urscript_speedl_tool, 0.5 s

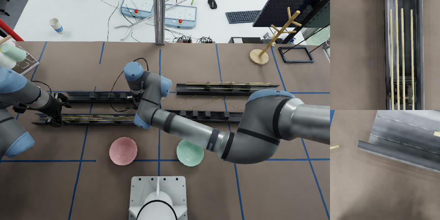R -117 791 357, -1 100 1, -96 0 -28, 88. L -456 681 236, 0 100 0, 0 0 100, 80. Camera 808, 2 93 37, 100 -2 0

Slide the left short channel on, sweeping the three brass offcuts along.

speedl(in_tool([-0.057, -0.017, -0.006, 0.01, -0.05, 0.00]), a=5) # right
rq_move(1) # right
speedl(in_tool([0.000, 0.000, 0.000, 0.00, 0.00, 0.00]), a=5) # left
rq_move(23) # left
